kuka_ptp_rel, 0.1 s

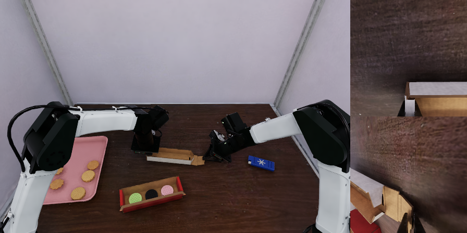R joints 27 114 63 -9 -32 38, 350 -127 18, 14 66 -74, 1 -75 -66, 7. L joints -42 127 98 -51 -11 -37, 364 107 34, 26 1 -97, -8 -100 -4, 8. Camera -161 -2 665, 77 0 -64, 0 -100 0

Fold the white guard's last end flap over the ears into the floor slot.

R: PTP_REL {A1 0.00, A2 0.07, A3 0.08, A4 -0.01, A5 -0.01, A6 0.00}
R: GRIP(5.4)
L: GRIP(0.0)
